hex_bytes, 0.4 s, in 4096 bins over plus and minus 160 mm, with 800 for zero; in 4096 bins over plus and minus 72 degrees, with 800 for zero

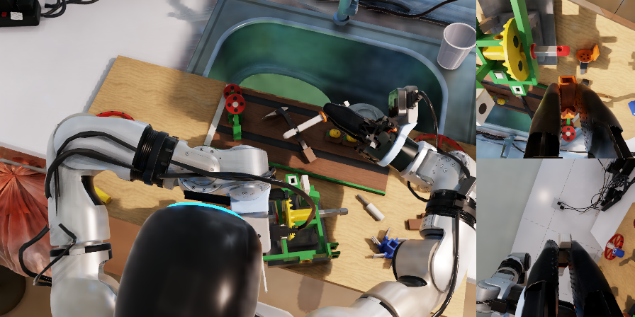R 137 638 422, -85 -25 46, -5 91 40, 9. L 19 715 316, 7 97 21, -100 8 -5, 15. Camera 860, 0 88 47, 100 0 0

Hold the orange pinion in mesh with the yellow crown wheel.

800800800800800800FFF8F265C7698298467E4FFF
